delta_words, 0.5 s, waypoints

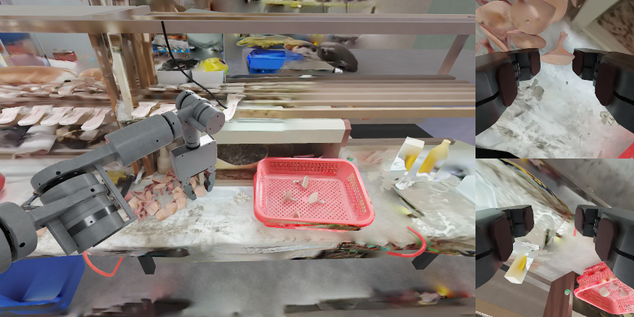R 777 482 363, 2 93 37, -84 21 -49, 74. L -152 678 673, -5 98 21, 83 -8 55, 59. Base. Camera 701, 0 60 80, 100 -1 0

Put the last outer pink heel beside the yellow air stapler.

R right 0 close 1 L left 1 down 2 near 1 close 12 B500500500
